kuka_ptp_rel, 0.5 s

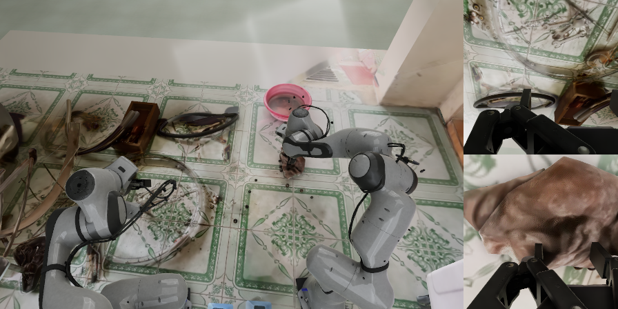R joints 141 -46 -136 -105 -41 132 -66, 632 -293 42, -2 1 -100, -100 0 2, 58. L joints 3 -61 8 -161 3 127 7, 351 363 392, 47 -2 -88, 1 100 -1, 88. Camera -125 32 1241, 56 -2 -83, -8 -100 -2

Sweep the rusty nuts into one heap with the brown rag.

R: PTP_REL {A1 6.89, A2 -0.32, A3 -0.12, A4 0.88, A5 0.34, A6 -0.38, A7 6.13}
R: GRIP(57.9)
L: GRIP(88.5)
